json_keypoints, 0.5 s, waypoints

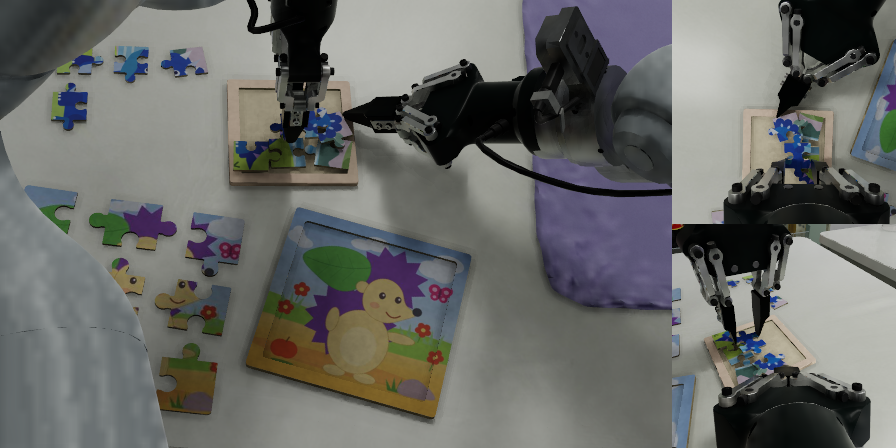R 626 48 13, 39 73 -57, 88 -47 0, 0. L 606 104 33, -6 0 -100, -100 -4 6, 28. Camera 6 195 851, 52 -13 -85, -7 -99 11
{"right": {"points": [579.5, -39.2, 80.7, 617.4, 52.8, 12.8, 635.0, 43.3, 12.7]}, "left": {"points": [612.9, 103.4, 152.3, 581.6, 102.7, 34.0, 629.5, 104.4, 31.1]}}

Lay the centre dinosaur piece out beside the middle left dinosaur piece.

{"right": {"points": [579.6, -40.4, 79.4, 617.4, 51.0, 10.8, 635.0, 41.5, 10.7]}, "left": {"points": [627.9, 182.4, 158.9, 605.6, 189.3, 39.5, 646.4, 189.1, 38.8]}}
